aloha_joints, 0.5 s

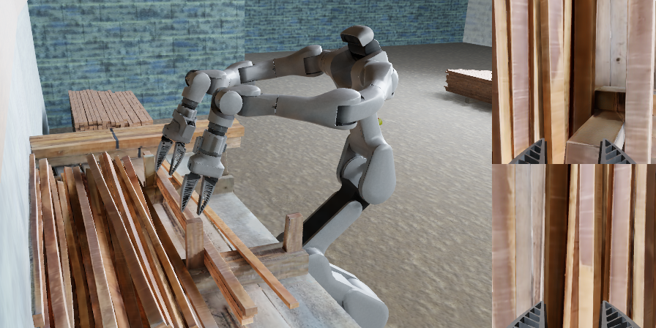R joints 8 -25 -78 -84 -21 -55 76, 553 -88 253, 41 0 -91, 91 2 41, 44. L joints -10 47 77 -85 11 36 -75, 553 265 254, 34 0 -94, -94 0 -34, 44. Base. Camera 912 1637 908, -34 -88 -34, -93 36 0
[-0.167, 0.823, 1.349, -1.479, 0.194, 0.636, -1.316, 0.37, 0.136, -0.442, -1.357, -1.466, -0.361, -0.967, 1.335, 0.37, 0.000, 0.000, 0.000]

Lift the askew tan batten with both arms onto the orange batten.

[-0.167, 0.823, 1.348, -1.479, 0.193, 0.636, -1.316, 0.38, 0.136, -0.442, -1.356, -1.465, -0.361, -0.967, 1.335, 0.38, 0.025, -0.002, 0.000]
